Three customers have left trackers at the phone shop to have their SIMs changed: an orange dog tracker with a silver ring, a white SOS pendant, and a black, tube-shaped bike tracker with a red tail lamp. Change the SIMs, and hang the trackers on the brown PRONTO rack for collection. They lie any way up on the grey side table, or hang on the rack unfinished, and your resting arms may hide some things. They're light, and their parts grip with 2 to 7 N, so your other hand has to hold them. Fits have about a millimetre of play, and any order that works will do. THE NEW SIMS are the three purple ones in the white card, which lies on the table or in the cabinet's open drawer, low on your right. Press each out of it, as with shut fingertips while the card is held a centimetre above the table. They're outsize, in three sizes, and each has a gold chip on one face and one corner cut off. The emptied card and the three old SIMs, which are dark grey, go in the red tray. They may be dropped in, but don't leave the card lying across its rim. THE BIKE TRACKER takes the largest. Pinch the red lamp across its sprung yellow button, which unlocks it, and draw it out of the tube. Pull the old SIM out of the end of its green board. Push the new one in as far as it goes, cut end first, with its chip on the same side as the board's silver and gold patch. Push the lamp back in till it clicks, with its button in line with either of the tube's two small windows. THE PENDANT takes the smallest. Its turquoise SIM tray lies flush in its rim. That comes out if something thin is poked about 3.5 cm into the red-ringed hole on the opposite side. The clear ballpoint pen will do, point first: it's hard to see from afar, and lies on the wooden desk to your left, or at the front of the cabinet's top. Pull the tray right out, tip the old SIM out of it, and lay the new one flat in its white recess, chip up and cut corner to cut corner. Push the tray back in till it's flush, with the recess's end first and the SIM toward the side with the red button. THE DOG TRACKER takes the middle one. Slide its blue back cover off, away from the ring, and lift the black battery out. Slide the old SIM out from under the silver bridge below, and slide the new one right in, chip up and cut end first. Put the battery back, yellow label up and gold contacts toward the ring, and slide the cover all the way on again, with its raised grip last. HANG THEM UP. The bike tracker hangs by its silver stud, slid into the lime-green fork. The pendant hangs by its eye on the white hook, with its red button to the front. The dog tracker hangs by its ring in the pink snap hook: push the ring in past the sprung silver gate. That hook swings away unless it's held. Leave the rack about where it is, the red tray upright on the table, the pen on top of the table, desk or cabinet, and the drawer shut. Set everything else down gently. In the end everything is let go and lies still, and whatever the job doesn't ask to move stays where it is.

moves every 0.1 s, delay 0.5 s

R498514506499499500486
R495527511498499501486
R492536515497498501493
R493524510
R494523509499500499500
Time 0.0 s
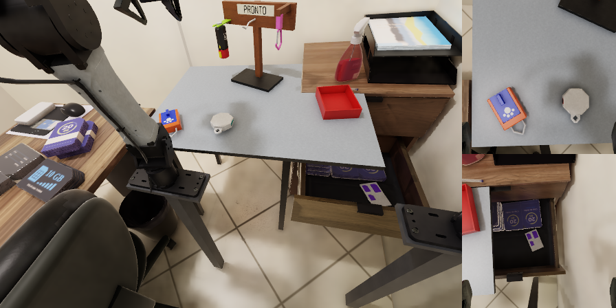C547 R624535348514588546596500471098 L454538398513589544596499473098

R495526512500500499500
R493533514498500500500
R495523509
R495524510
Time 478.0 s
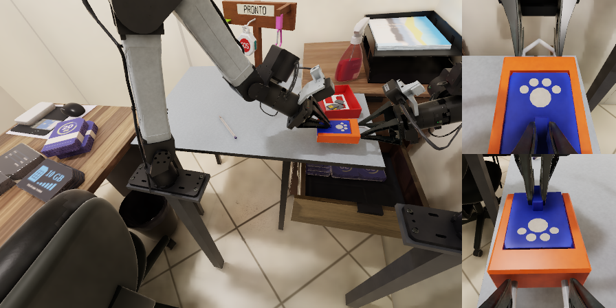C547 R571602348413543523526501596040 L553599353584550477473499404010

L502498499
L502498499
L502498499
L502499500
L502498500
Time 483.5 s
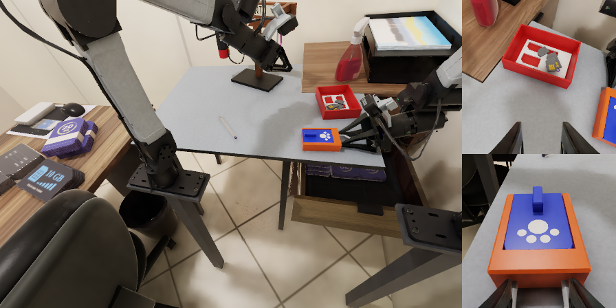C547 R563613352408537515516500599040 L533575391576563513522493403028

hold
hold
hold
hold
hold
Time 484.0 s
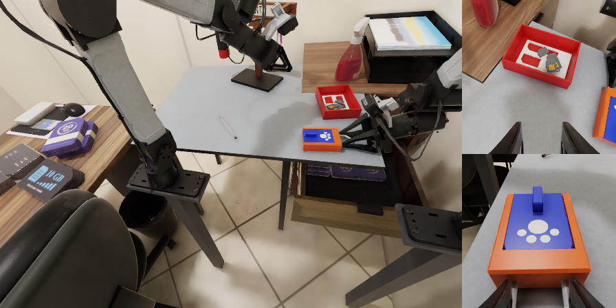C547 R564613352408537515516500599040 L533575391576563513522493403028

R500500500500500499529
R500500500500500499529
R500500500500500499524
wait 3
R511491505502501497500 L506498491501505504540
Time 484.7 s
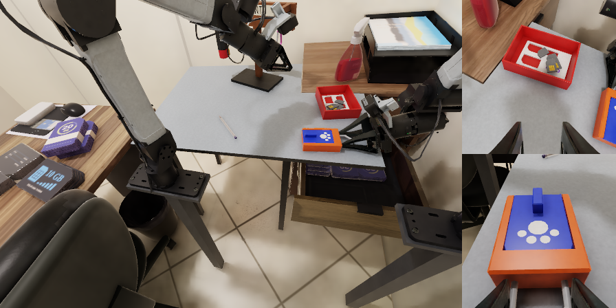C547 R563613352408536515516500599056 L533575391577563513522493403028

R521481510504502495500 L513496481502508509540
R529473518510502493500 L518496477504511512540
R529468519515500493500 L516506477505510516531
R527467510513498494500 L512518479505509521519
R524471500506502494500 L510527479504508525505
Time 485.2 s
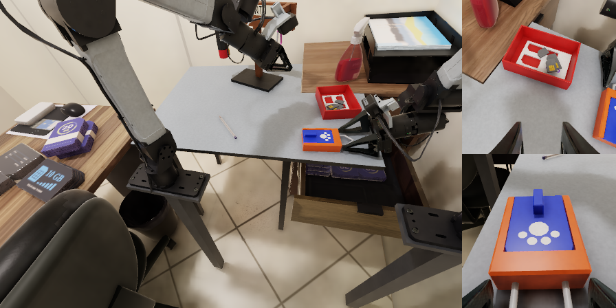C547 R564612351408536515517502599068 L533575391576563513522493403038

R523473495503507494500 L509527480504507526500
R524472497500513492500 L508525482505507525500
R524472497496518492500 L508524482506507525500
R523472497490521493500 L507525482505507525500
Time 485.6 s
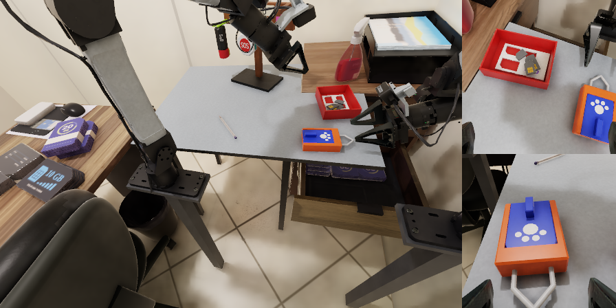C547 R571605352409537518521505598068 L538570381570571505511496401096

R523472496486523495500 L507526482504506525500
R524471499486523496500 L506525484504505524500
R525470501488523496500 L506523485504505522500
R522474504490519496500 L504521489504504519500
